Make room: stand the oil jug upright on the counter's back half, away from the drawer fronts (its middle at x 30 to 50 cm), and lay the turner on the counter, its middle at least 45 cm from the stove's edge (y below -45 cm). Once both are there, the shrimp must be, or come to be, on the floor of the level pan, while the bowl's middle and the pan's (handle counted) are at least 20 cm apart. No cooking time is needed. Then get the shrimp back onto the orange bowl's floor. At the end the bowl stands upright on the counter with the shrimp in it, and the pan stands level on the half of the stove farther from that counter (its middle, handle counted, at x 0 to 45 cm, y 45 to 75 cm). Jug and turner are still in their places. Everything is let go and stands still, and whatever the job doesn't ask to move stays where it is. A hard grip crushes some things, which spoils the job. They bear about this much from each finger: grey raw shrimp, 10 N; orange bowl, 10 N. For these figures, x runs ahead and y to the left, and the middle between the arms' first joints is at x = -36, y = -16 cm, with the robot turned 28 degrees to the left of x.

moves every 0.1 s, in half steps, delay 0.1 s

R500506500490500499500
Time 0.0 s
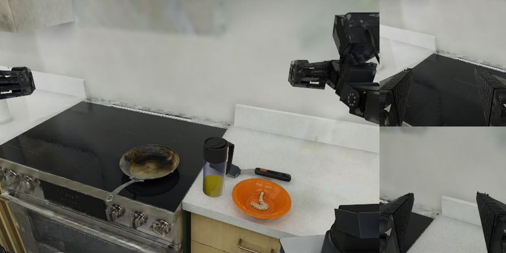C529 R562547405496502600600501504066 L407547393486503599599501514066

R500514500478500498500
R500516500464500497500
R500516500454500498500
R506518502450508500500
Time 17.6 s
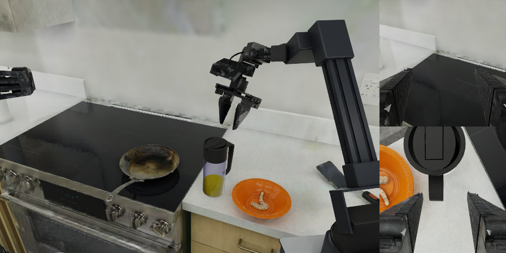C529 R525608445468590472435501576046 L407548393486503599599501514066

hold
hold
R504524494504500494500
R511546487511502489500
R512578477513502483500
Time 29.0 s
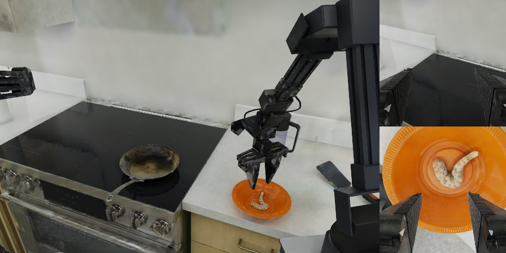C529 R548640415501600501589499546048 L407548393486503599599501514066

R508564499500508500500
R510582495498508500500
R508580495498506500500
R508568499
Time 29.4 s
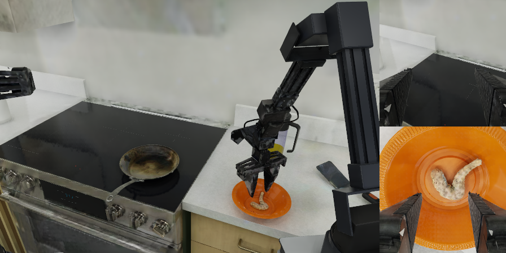C529 R548649415500600502590499544048 L407548393486503599599501514066

R506550502
R506538504
R506524502
R506516502
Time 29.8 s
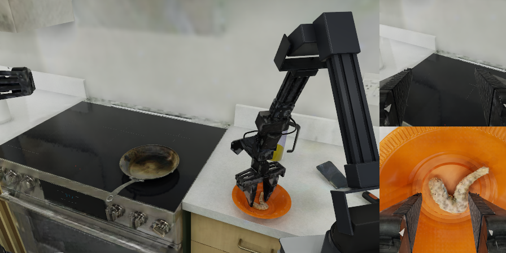C529 R548656415500600502590499544048 L407548393486503599599501514066

R506512501
R506508502
R506508502498502500495
R506508502498502500495
R506506501498502500494
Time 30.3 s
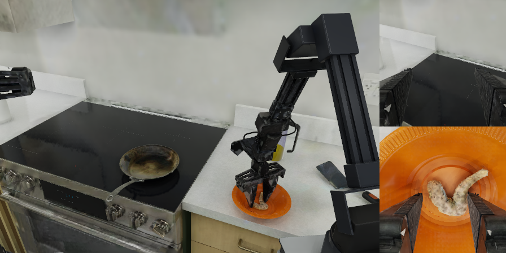C529 R548657415500600502590499543045 L407548393486503599599501514066

R504504500498500500494
R502502498498500500494
R500502498500500500494
R500500500500498500494
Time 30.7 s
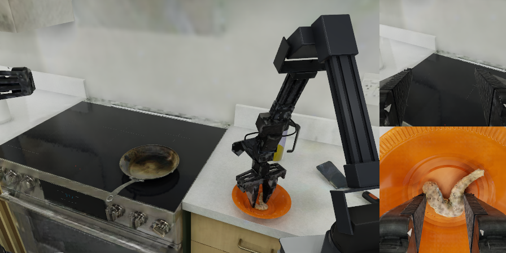C529 R549658415500600501591499542037 L407547393486503599599501514066

hold
hold
hold
R500500500500500500507
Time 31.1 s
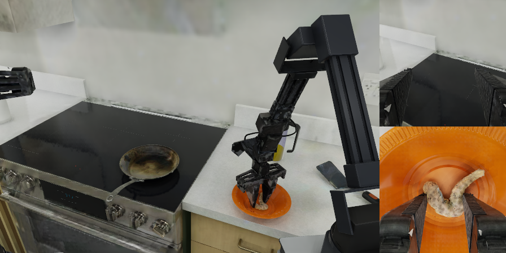C529 R549658415500600501590499543036 L407547393486503599599501514066

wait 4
R500480500
R500460498
R500432502
R500414504
R500424500
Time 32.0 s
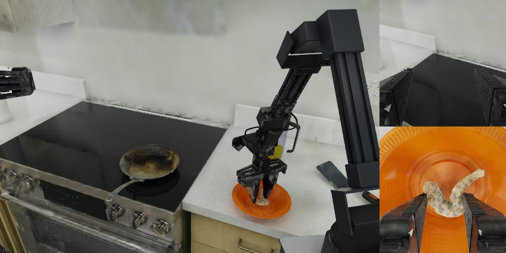C529 R549652415501600500590500543036 L407547393486503599599501514066

R500442498
R500468496
R500480498
R500488500
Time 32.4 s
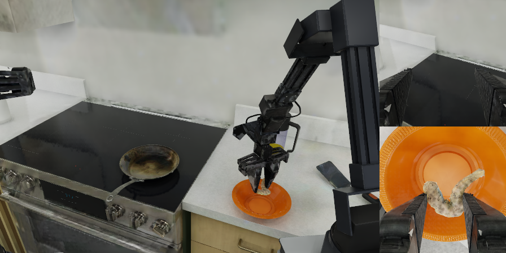C529 R549644415501600500590499543036 L407547393486503599599501514066

R500490500
R498490498
R498490500
R500492500
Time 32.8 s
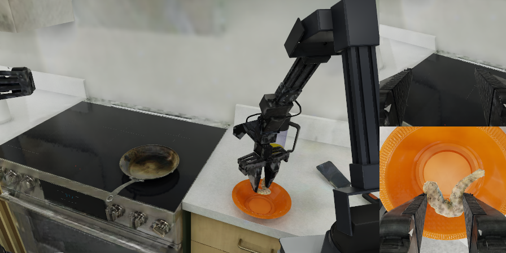C529 R549643415501600500590499543036 L407547393486503599599501514066

R500496500
hold
hold
hold
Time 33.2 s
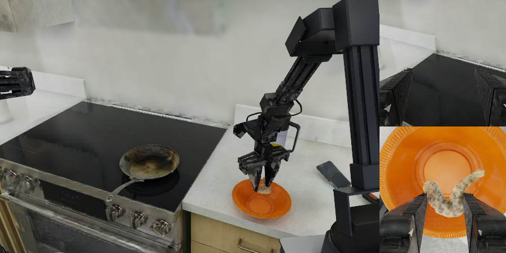C529 R549643415500600501590499543036 L407547393486503599599501514066

R477500510502498502500
R456498522506498502500
R418496541510492505500
R389496553511488507500
R375502556511488509500
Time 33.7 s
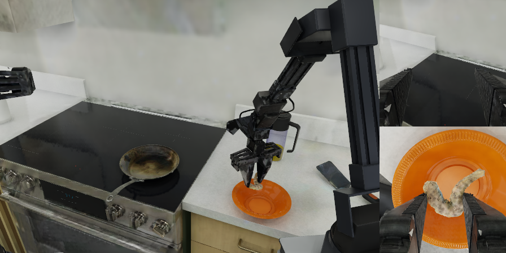C529 R541641419498600505590499544036 L407547393486503599599501514066

R371502557513490509500
R371504559513490509500
R371502559513488509500
R370502561513488509500
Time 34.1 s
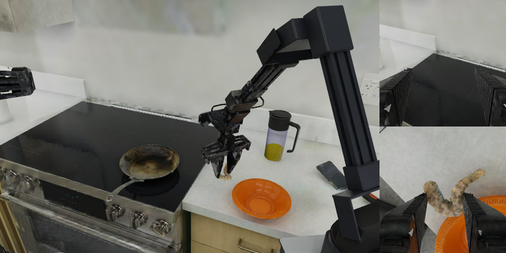C529 R520641430492599513587500550036 L407547393486503599599501514066

R370500561513490507500
R368500561513490507500
R369500559513488509500
R369500559513488509500
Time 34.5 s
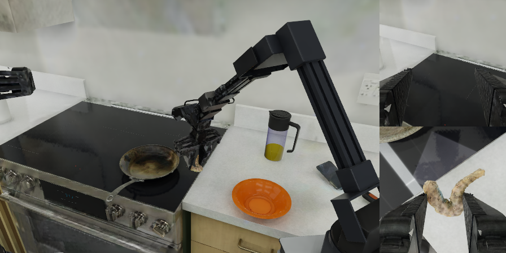C529 R498640440487597520583500555036 L407547393486503599599501514066

R371498559513490509500
R369498559513490509500
R369498559515490509500
R396524543511490507500
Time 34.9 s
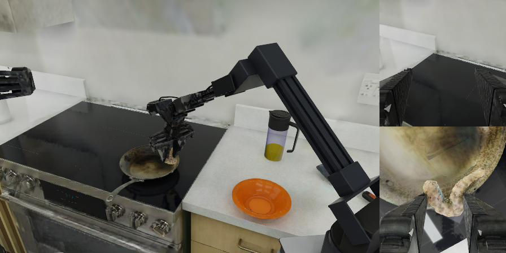C529 R477641451480595526580500560036 L407547393486503599599501514066

R425550530510494505500
R458566517506496502500
R479568510
R485552507
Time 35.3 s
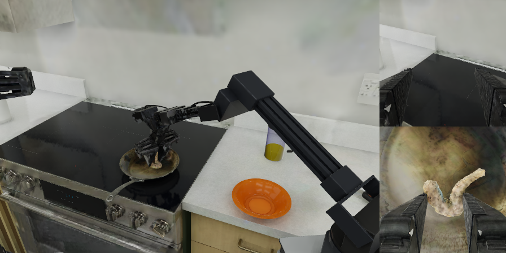C529 R467650455478593529578499563036 L407547393486503599599501514066

R487538507
R486516505
R488508503
R492504501
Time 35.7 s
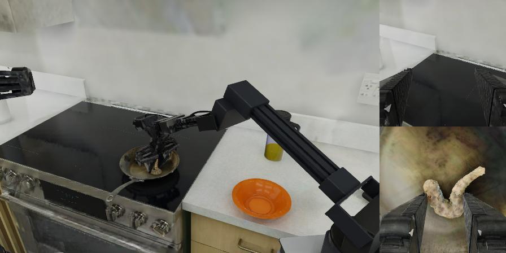C529 R466656456477593530578499563036 L407547393486503599599501514066

R490506499
R492504501
R494504501
R492502497
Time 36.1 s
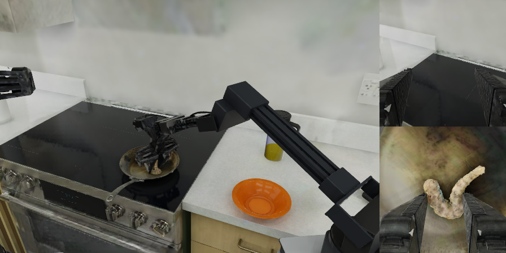C529 R466657456477593530578499563036 L407547393486503599599501514066

R494500498
R494500499
R494500499
R494498498
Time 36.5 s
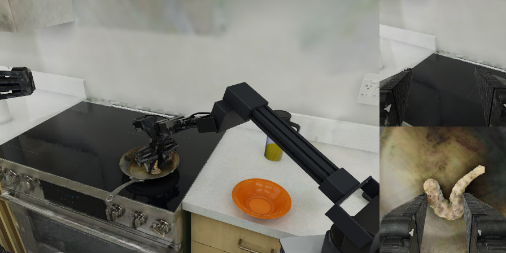C529 R465657456477592530578499563035 L407547393486503599599501514066

R496498498
R498500496
R498500496
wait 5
R500500500500500500514
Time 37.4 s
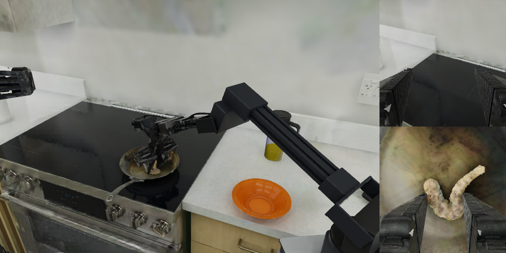C529 R465657456477592530578499563035 L407547393486503599599501514066

R502498502500500500514
R502498502500500500509
R504498504
R504498502
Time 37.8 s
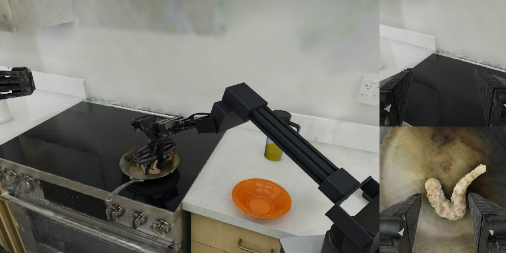C529 R464657456476592530578499563049 L407547393486503599599501514066

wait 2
R506478501
R506458499
R506434497
R506406501
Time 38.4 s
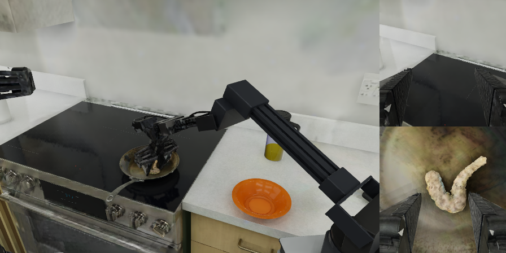C529 R466656454478593528578499563049 L407547393486503599599501514066

R500410504
R500426504
R500454504
R498468506
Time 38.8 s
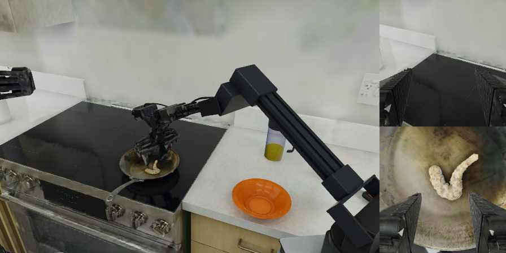C529 R467646453478593529578499563049 L407547393486503599599501514066

R495476508
R497476510
R495478508
R498488504
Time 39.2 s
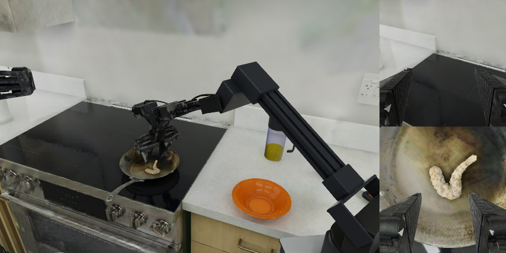C529 R467643453477593529578499563049 L407547393486503599599501514066

R500494504
hold
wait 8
R496514506500502500500
R491530511498504502500
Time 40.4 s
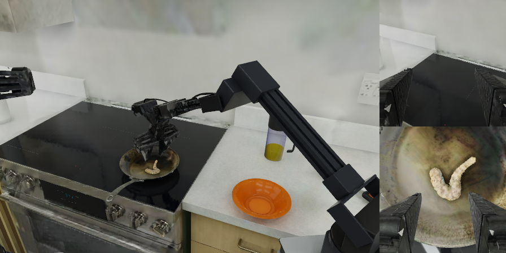C529 R466642454477592530578499563049 L407547393486503599599501514066

R493558511
R496588506494504499500
R500586500494504498500
R506578497496504498500
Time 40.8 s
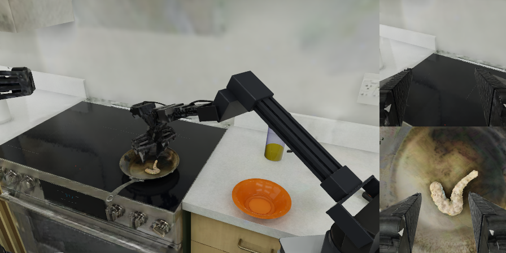C529 R463647457475592531578500562049 L407547393486503599599501514066

R508566495
R508556495
R508544495
R509536493
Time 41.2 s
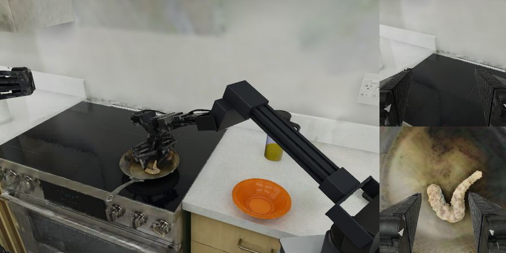C529 R463653457476592531579500562049 L407547393486503599599501514066

R509530493
R509530493
R507530493496502498495
R509528493496502498495
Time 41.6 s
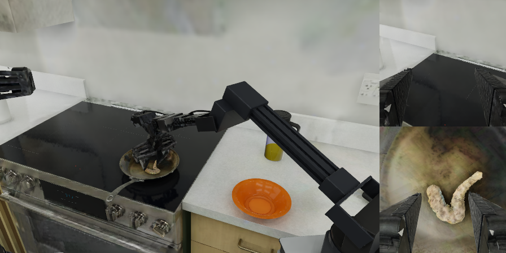C529 R463654457476592531579500561048 L407547393486503599599501514066

R506522495496500498494
R506516497496500498494
R502508498498500500494
R502504500500500500494
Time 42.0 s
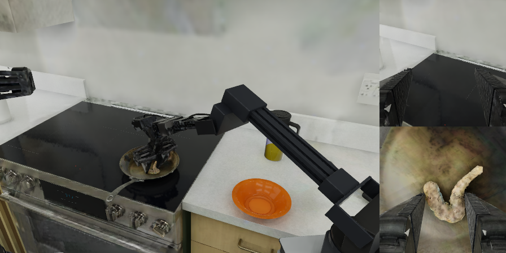C529 R464657456477593530579500561040 L407547393486503599599501514066

R502502500500500500494
R500502498500500500495
hold
hold
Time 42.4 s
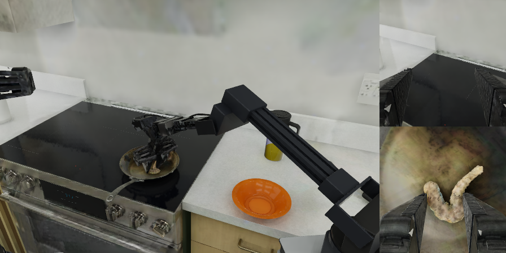C529 R464657456476592530579500561036 L407547393486503599599501514066

R504502498
R502502498498500500507
hold
hold
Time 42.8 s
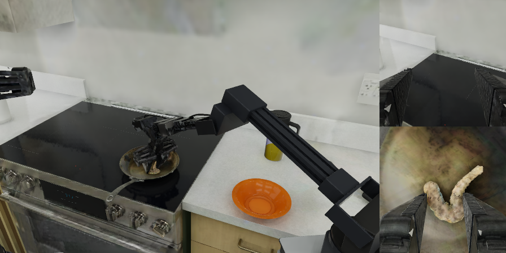C529 R464657456476592530579501561036 L407547393486503599599501514066

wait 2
R500480500
R502462500
R498432500
R496406506
R491404509506500502500
